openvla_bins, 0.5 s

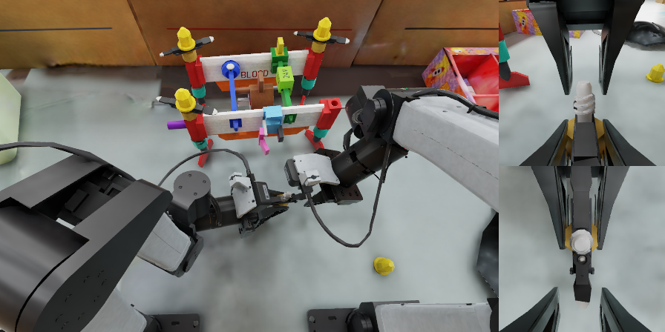R 117 58 495, -50 51 70, -22 -86 46, 35. L 61 73 500, 96 -12 26, 24 86 -45, 28. Camera 553, 0 -43 -90

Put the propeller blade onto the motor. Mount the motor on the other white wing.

140 123 115 107 169 169 126 128 128 128 128 128 128 0
